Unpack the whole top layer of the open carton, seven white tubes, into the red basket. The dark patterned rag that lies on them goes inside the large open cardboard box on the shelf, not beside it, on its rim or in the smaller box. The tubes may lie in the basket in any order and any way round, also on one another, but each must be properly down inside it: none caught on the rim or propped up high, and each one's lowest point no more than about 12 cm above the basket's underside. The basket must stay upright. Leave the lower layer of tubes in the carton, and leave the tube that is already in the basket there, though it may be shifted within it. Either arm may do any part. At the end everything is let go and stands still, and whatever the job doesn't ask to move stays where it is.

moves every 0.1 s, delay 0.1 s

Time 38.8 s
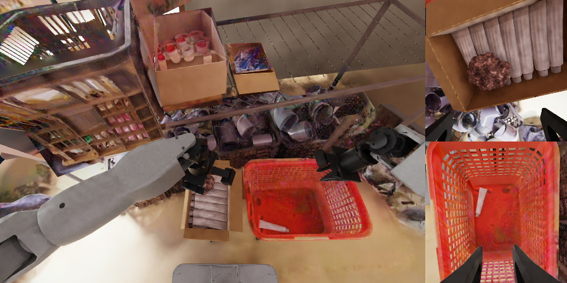C559 R585657314465594500502500600029e659595221 L492665315506600506459508409083e398618254 E500558

L501532513503513508495
L503527515503511506500
L504522510502509505500
L503518506501507504500e506496513
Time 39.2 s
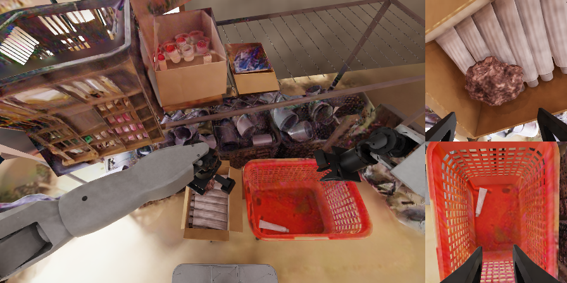C559 R585657314465594500502500600029e659595221 L492678318497600508444505417078e400618259 E500558

L502508504501504502500e501495510
L500498507
L500496507
L501499502
